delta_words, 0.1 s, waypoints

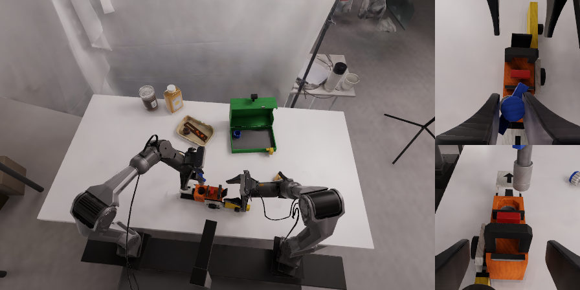R 50 941 346, -88 45 13, 14 -1 99, 69. L -63 867 379, 54 84 -6, -11 1 -99, 19. Camera 1059, 0 86 51, 100 -1 0

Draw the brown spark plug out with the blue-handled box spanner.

R right 0 tipright 1 L left 2 down 10 near 14 cw 1 close 19
